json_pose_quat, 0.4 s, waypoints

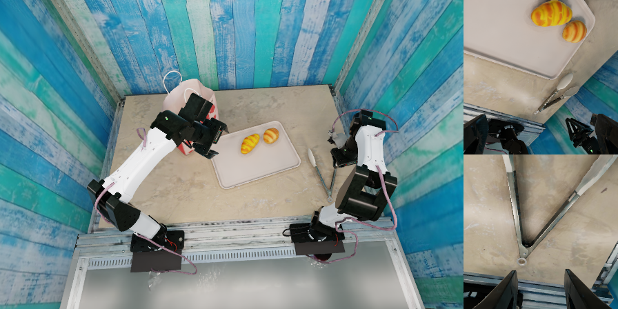R 219 -404 136, -1 0 -100, 22 -98 -1, 33. L 264 40 274, 25 -51 -82, 70 -49 52, 77. Camera -190 11 980, 49 -1 -87, -5 -100 -2
{"right": {"position": [0.219, -0.404, 0.136], "rotation": [0.003, -0.994, -0.109, 0.005], "gripper": 0.033}, "left": {"position": [0.264, 0.040, 0.274], "rotation": [0.298, 0.863, 0.407, 0.007], "gripper": 0.077}}

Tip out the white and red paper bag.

{"right": {"position": [0.218, -0.404, 0.136], "rotation": [0.002, -0.994, -0.109, 0.006], "gripper": 0.034}, "left": {"position": [0.260, 0.138, 0.300], "rotation": [0.279, 0.685, 0.653, -0.166], "gripper": 0.078}}
